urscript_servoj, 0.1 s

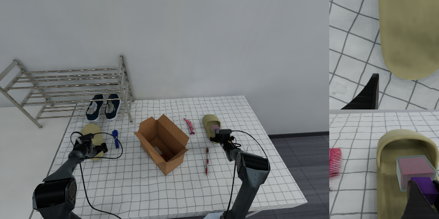R joints -19 119 -54 -28 -39 16, 499 -382 64, 92 3 -40, 3 -100 -1, 22. L joints 5 97 -59 9 36 -25, 366 365 80, 33 15 -93, 40 -92 -1, 99. Camera -73 -9 926, 67 -3 -74, -4 -100 1
servoj([-0.3287, 2.0819, -0.9394, -0.4802, -0.6841, 0.2734]) # right
rq_move(200) # right
servoj([0.0935, 1.6942, -1.0260, 0.1621, 0.6236, -0.4366]) # left
rq_move(2) # left

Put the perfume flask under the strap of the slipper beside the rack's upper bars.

servoj([-0.3111, 2.1057, -0.9887, -0.4501, -0.6617, 0.2590]) # right
rq_move(255) # right
rq_move(1) # left
